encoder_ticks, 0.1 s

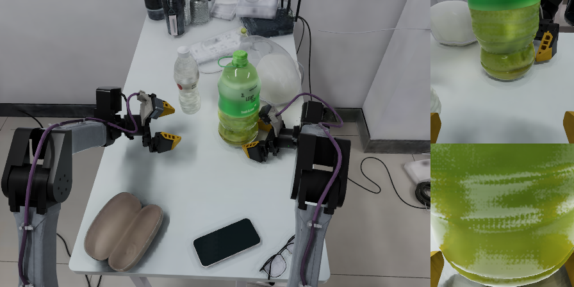R joints -10 149 109 -20 -70 -55, 555 -171 21, 33 90 -30, 93 -36 -7, 93. L joints -4 134 92 6 65 38, 530 47 94, 28 -92 -26, -96 -27 -7, 92. Camera -109 -119 806, 63 5 -78, 5 -100 -3
1935,3744,3287,1816,1252,1421,93,2008,3577,3091,2115,2786,2481,92

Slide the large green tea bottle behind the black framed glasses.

2011,3685,3235,1871,1231,1448,93,2008,3577,3091,2115,2786,2481,93
